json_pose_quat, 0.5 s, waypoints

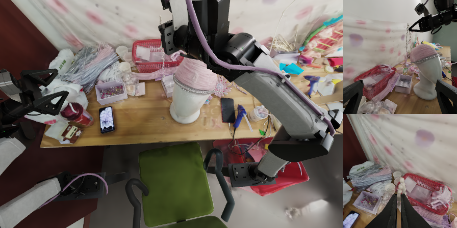R 433 -7 425, 78 53 -32, 54 -84 -8, 4. L 308 318 352, 51 -85 12, -86 -51 2, 90. Camera 51 0 714, 35 -5 -93, -6 -100 3
{"right": {"position": [0.433, -0.007, 0.425], "rotation": [0.195, -0.784, -0.208, -0.552], "gripper": 0.004}, "left": {"position": [0.308, 0.318, 0.352], "rotation": [0.376, 0.579, -0.321, 0.648], "gripper": 0.090}}

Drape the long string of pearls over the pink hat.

{"right": {"position": [0.434, -0.022, 0.487], "rotation": [0.224, -0.719, -0.246, -0.610], "gripper": 0.000}, "left": {"rotation": [0.376, 0.579, -0.321, 0.649]}}
